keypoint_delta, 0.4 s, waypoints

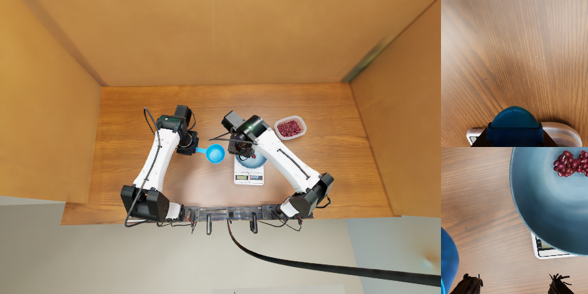R 72 692 218, -7 100 3, 97 7 -21, 40. L -122 723 239, 19 98 -2, 22 -3 98, 23. Camera 898, 0 95 33, 100 1 0

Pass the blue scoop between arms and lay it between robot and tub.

R478488496503499498489500499 L513506507499502486501499495
